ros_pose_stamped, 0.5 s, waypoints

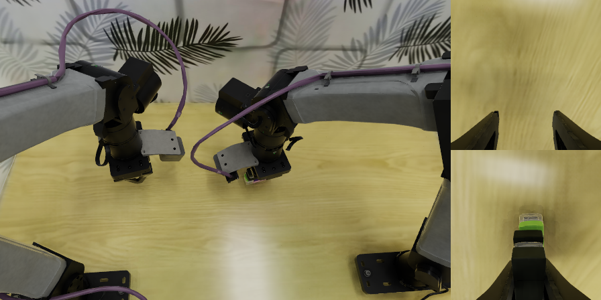R 217 -52 42, -2 -3 -100, 97 22 -2, 18. L 218 204 77, -1 1 -100, -98 -22 0, 41. Camera -66 68 652, 48 -7 -87, -7 -100 4
right_pose: {position: {x: 0.2175, y: -0.0519, z: 0.0424}, orientation: {x: 0.624, y: 0.782, z: -0.015, w: 0.001}}
right_gripper: {position: 0.0183}
left_pose: {position: {x: 0.2184, y: 0.2036, z: 0.0772}, orientation: {x: -0.780, y: 0.626, z: 0.006, w: 0.002}}
left_gripper: {position: 0.0409}

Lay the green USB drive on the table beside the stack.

right_pose: {position: {x: 0.2175, y: -0.1068, z: 0.0791}, orientation: {x: 0.624, y: 0.781, z: -0.009, w: 0.002}}
right_gripper: {position: 0.0096}
left_pose: {position: {x: 0.2191, y: 0.1616, z: 0.0769}, orientation: {x: -0.780, y: 0.626, z: 0.006, w: 0.002}}
left_gripper: {position: 0.0401}
